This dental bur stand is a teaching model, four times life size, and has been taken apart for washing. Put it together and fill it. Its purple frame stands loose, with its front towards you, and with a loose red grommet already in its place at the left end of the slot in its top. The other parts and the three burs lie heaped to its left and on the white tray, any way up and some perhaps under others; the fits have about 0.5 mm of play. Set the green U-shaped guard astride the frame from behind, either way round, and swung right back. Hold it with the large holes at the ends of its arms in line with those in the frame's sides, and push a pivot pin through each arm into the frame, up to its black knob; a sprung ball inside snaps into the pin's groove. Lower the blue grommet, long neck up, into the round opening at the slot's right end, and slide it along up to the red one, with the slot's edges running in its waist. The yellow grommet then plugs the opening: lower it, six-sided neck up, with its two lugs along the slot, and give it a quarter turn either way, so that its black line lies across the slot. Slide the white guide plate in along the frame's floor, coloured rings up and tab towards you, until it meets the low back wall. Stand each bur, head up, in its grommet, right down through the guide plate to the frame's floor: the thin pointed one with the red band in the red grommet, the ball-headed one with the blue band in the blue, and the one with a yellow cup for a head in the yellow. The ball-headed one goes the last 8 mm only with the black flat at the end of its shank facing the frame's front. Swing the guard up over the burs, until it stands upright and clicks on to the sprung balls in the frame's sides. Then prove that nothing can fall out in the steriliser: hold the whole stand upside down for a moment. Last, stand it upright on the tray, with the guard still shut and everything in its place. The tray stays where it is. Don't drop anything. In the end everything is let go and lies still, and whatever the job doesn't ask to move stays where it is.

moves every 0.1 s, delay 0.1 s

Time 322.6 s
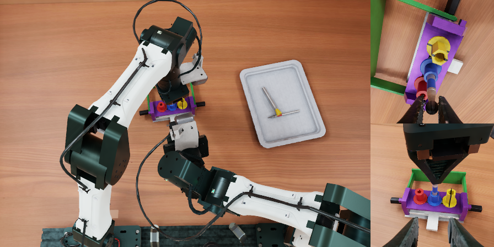C571 R490688314477541588597501525024 L486698336500600498537498407010

L501500503501533500500
L502500503501517500500
L501500502501508500500
L501500502501504500500
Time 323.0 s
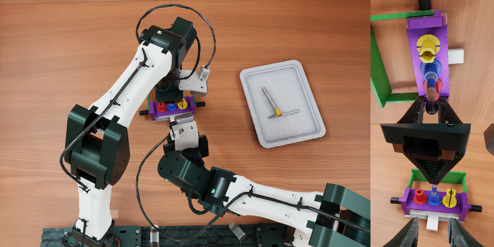C571 R490688314477541588597501525024 L486698335500600498503498400010

hold
hold
hold
hold
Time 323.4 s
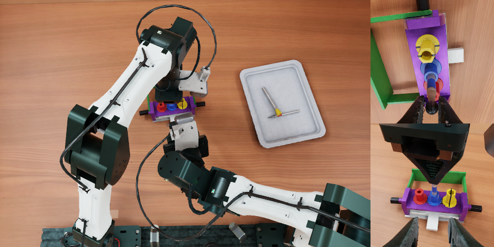C571 R490688314477541588597501525024 L486698335500600498501498400010

hold
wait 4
L501500501500500500517
L501500501500500499517
L501500501500500499510
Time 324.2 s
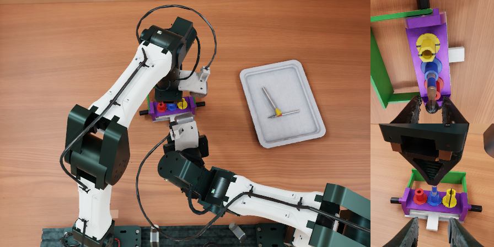C571 R490688314477541588597501525024 L486698335499600499500499400022

hold
hold
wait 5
L501500500500500500495
L501500500500500500495
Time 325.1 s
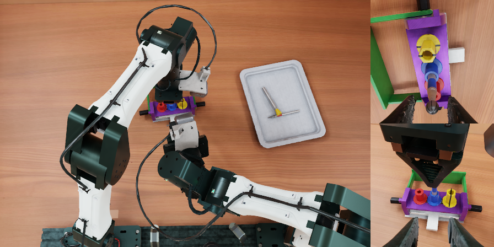C571 R490688314477541588597501525024 L486698335500600499500499400026

L500500501500500500495
L500500501500500500495
L500501500500500500495
L500501499500500500495
